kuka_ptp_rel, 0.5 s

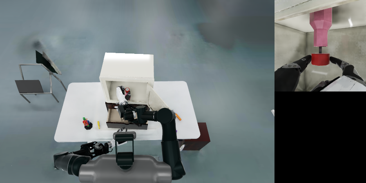R joints 109 0 -13 80 -117 42 -33, 532 32 314, 82 -46 -35, 48 88 -1, 34, tips 10 110 203, 8 171 211, -5 121 139, -23 127 137, -41 133 146. L joints -16 28 -20 -98 -54 -5 -4, 326 39 100, 84 -42 34, 4 -58 -81, 20, tips 4 113 199, 6 163 203, 14 120 137, 31 123 129, 49 129 136. Camera -140 -47 1267, 57 0 -82, 2 -100 1

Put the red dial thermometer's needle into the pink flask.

R: PTP_REL {A1 -2.66, A2 -0.08, A3 2.00, A4 -0.24, A5 -3.52, A6 1.47, A7 0.69}
R: GRIP(0.0)
L: GRIP(25.9)
